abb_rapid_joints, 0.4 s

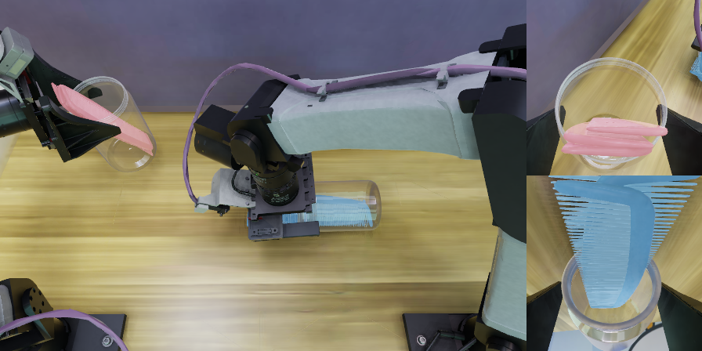R joints 59 113 79 -62 10 -31, 197 -72 39, 10 -17 -98, 100 2 9, 86. L joints 19 73 35 2 76 34, 301 244 166, 50 -85 -14, -86 -51 1, 87. Camera -72 1 572, 53 0 -85, 0 -100 0
T_ROB_R: MoveAbsJ [59.0,112.8,78.7,-61.6,9.7,-31.3], vmax, fine, tool0;
T_ROB_R: g_MoveTo 86.3;
T_ROB_L: MoveAbsJ [19.1,72.7,34.9,2.1,76.2,34.2], vmax, fine, tool0;
T_ROB_L: g_MoveTo 87.0;

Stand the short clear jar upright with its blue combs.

T_ROB_R: MoveAbsJ [58.4,112.7,78.4,-60.7,9.9,-31.6], vmax, fine, tool0;
T_ROB_R: g_MoveTo 86.6;
